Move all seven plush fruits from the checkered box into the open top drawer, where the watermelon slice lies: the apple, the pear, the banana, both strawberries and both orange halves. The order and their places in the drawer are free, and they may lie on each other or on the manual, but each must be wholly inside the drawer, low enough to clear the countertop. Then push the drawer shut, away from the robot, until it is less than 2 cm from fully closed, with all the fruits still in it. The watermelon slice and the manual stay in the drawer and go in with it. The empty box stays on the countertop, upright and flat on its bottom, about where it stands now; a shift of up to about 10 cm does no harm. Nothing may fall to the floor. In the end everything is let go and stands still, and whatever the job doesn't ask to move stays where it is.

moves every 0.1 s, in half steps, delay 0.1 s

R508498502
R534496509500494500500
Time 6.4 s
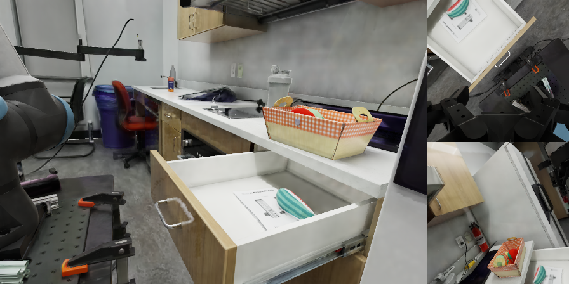C516 R477470369500600501466501406085

R574494519501486502500
R622496536502476504500
R671506556502468504500
R713522578503460505500
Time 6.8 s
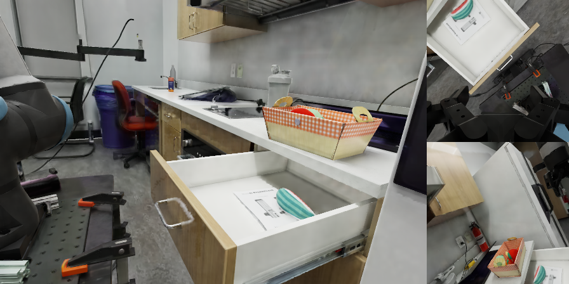C516 R487469372500600501472501404085

R747544603503454505500
R697542587503464505500
R709568605501460506500
R715594625501458506500
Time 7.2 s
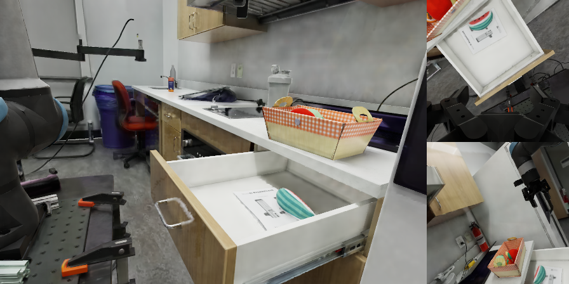C516 R510472381498600502487501401085

R670582604500466504500
R680608623502464504500
R677630634503462505500
R637608610502470504500
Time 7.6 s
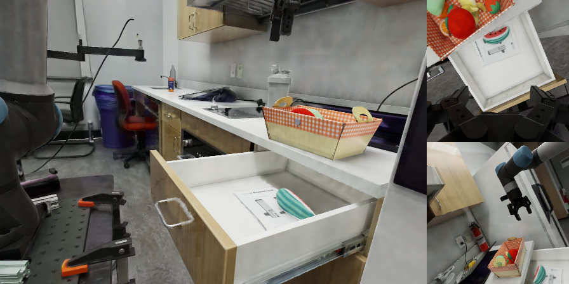C516 R533482394496600501502501400085

R634624618503468505500
R620628617502470504500
R606626613502472504500
R584608593502478504500
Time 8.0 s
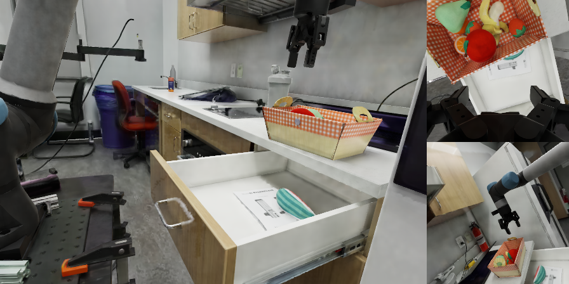C516 R550496408494600502515503401085

R556578565499484503500
R531550540499490503500
R516528521
R506516511
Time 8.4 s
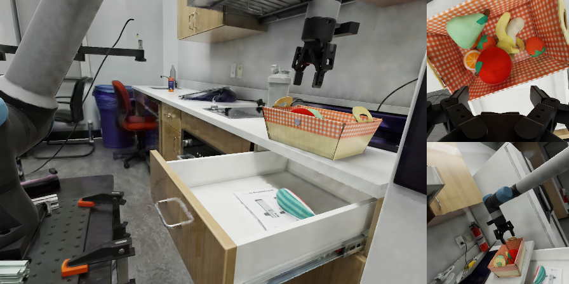C516 R558506417493600501523503403085

R503510505
R501508502
R501506502
hold
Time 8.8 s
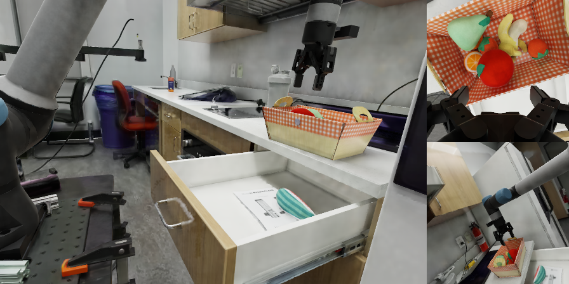C516 R559507418493600501524503403085

hold
hold
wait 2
R506554506
R511660517497500504500
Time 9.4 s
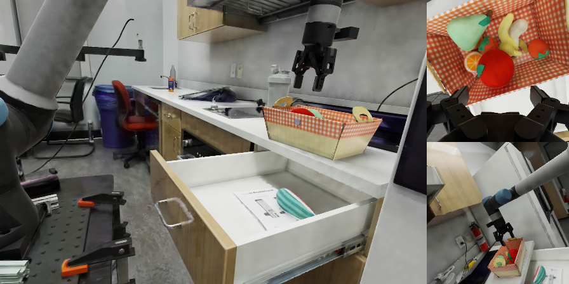C516 R559508418492600501524503403085

R510714522
R506692520
R500640513
R497584506
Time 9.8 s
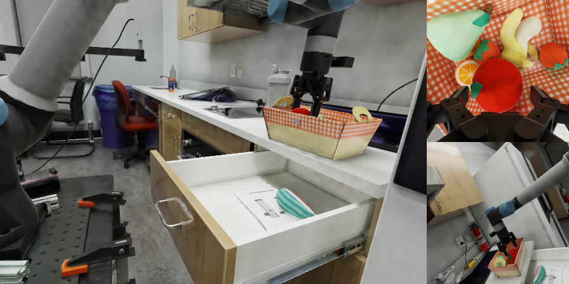C516 R561527420491600500524502403085

R496544502
R498520501
hold
R502490499
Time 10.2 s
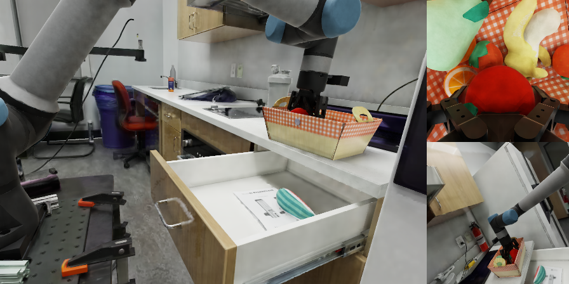C516 R560536421491600500524502403085

R502484499
R502484499
R502484499
R502486499
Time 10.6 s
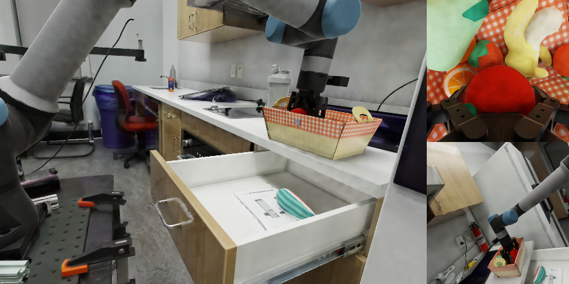C516 R560536421490600500524502403085

R502490499
R502492499
R502496499
hold
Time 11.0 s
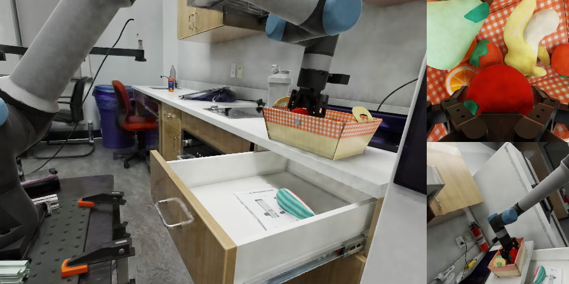C516 R560535421491600500524502403085

hold
hold
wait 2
R498502501501500502460
R497504499499500503460
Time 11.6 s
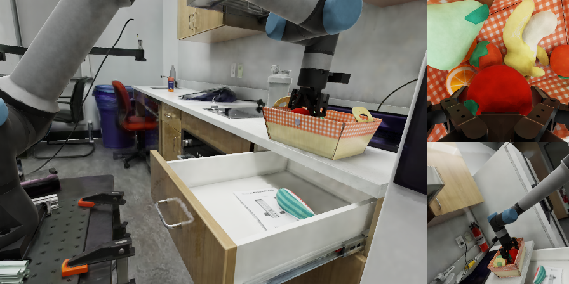C516 R560534421491600500524502403085

R497502499499500503460
hold
R500502500500500500460
R500504500500500500460
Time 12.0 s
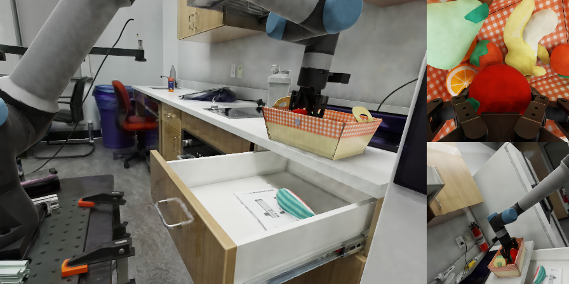C516 R560534421490600500524502403067

R501504502500500500460
R500504500500500500460
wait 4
R503472501
R504444500
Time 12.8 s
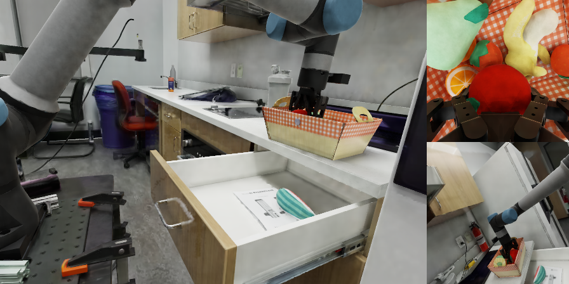C516 R560535421490600500524502403066

R510396501
R514356501
R508326498
R505354497
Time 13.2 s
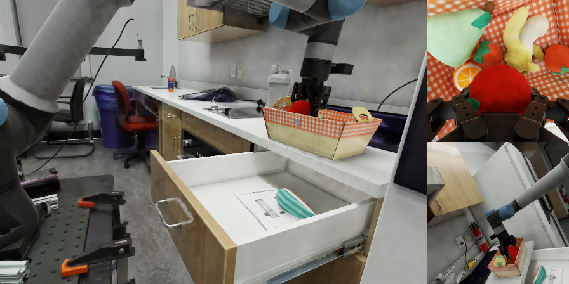C516 R561526421490599500524502403066

R497346495
R467348486501502497490
R438342479501504493490
R442374481501504493490
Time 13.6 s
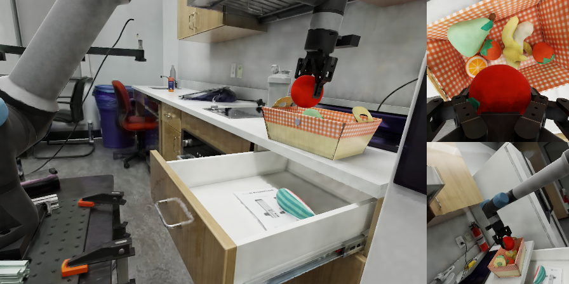C516 R561509420490599500523502403066

R416382475501506493490
R394392468500508491490
R371392463500508491490
R393414469499506494490
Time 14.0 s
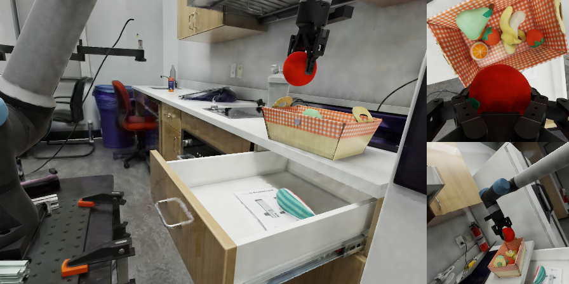C516 R551495417492600500521502402066

R382414466500506491490
R412436477499504494490
R437454484
R461470491
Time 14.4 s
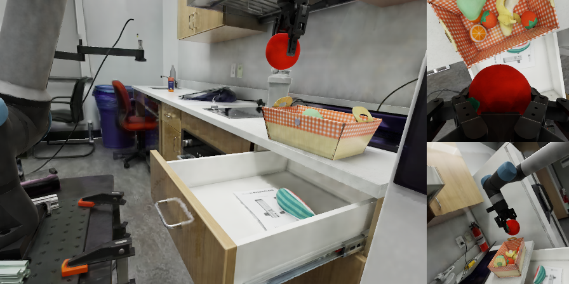C516 R539485414495600500519501402066

R479482495
R487488498
R493490499
R497494499
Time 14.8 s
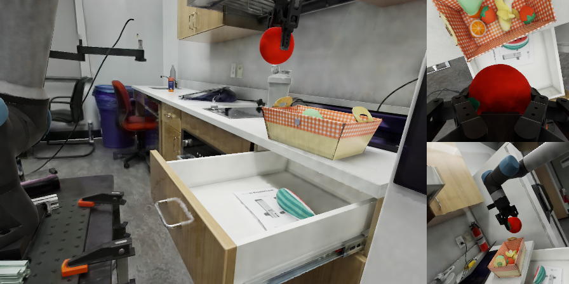C516 R535483413496600500518500402066

hold
hold
hold
R504502500
R504502500
R503502501
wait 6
R503508501
R503528501
R505562502
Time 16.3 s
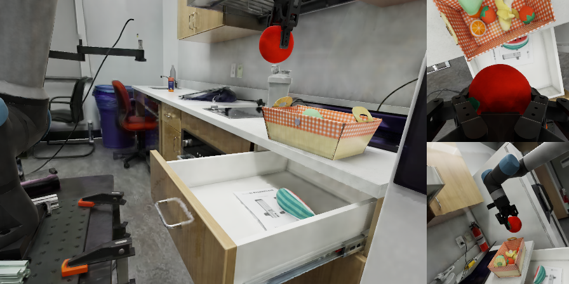C516 R535483413496600500518500402066

R506602503500502500490
R502644504
R494684501502504499490
R480718497
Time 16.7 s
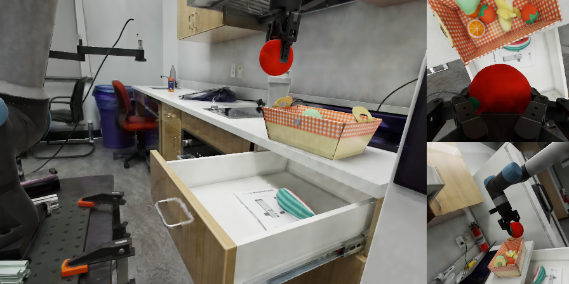C516 R536493413497600500518500402066

R461744491501504497490
R437760484
R442704486
R423706480
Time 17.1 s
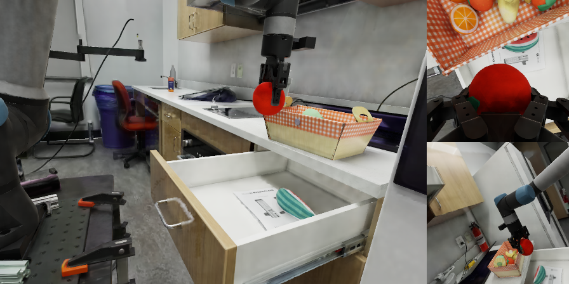C516 R532524412498600500516501401066

R402706474499502498490
R377716466
R396670472
R380666467499502498490
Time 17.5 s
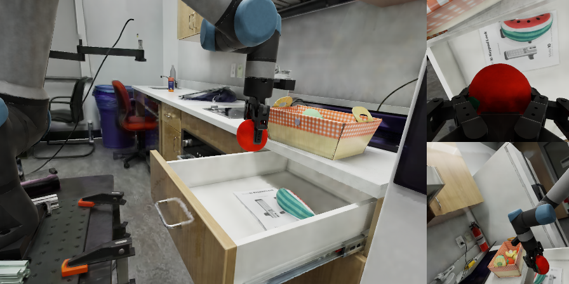C516 R523545410498600500516501401066

R368656462
R355652458499504498490
R347640457
R355620458
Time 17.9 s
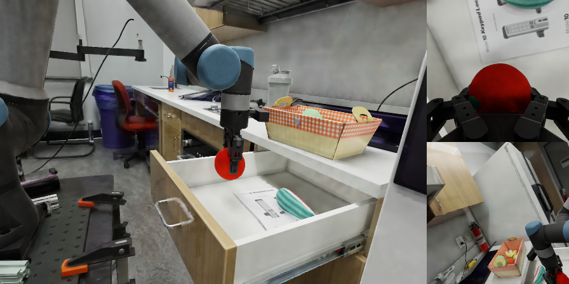C516 R508564406499600500515500401066

R374594464
R402566471
R435542481
R459524488
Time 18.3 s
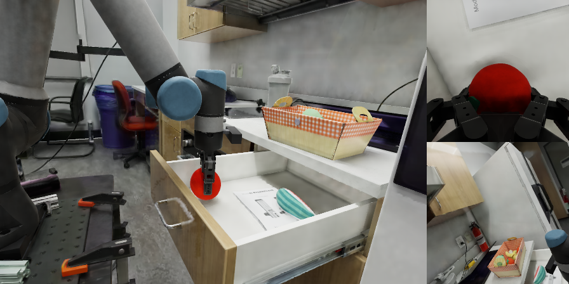C516 R493576401500600500514500401066

R477512494
R486506496
R492504498
R495502498
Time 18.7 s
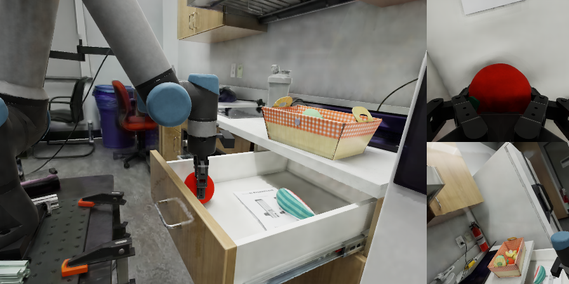C516 R490578400500600500514500401066

R496502500
hold
hold
hold
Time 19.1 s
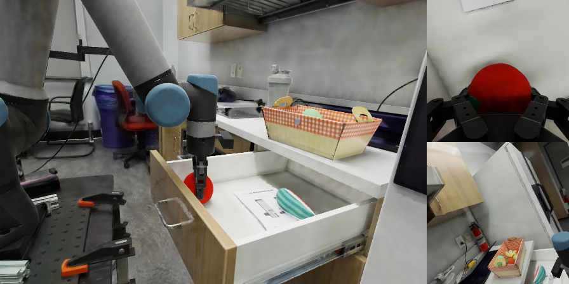C516 R489578400499600500514500401066

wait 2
R502498499500500500519
R502496499500500500519
R502496499500500500519
R502494499500500500519
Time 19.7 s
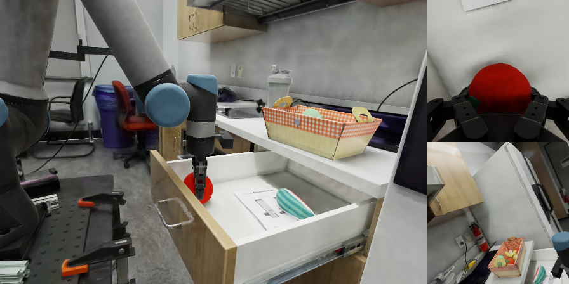C516 R489578400499600500514500401069

R503468501501500497514
R503442501
R513402502
R521368505
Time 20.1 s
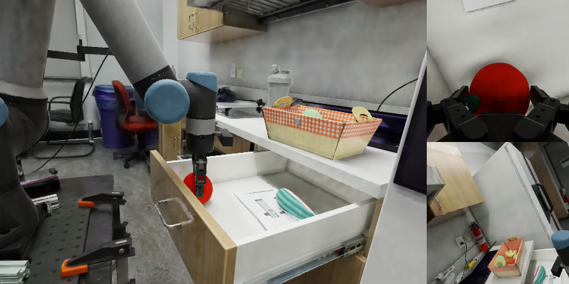C516 R489575400500600500514500401085

R550354512505502502500
R573348517509504504500
R598356526513506507500
R616364530515506508500
